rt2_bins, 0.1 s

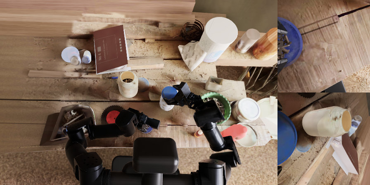R 454 -115 187, 47 66 -58, 81 -58 -1, 89. L 283 7 32, -13 -32 -94, -93 36 1, 42. Camera 54 52 1292, 34 1 -94, 3 -100 1

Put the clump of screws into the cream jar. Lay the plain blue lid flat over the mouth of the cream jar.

0 132 138 140 128 127 137 141 131 129 145 128 128 128 255
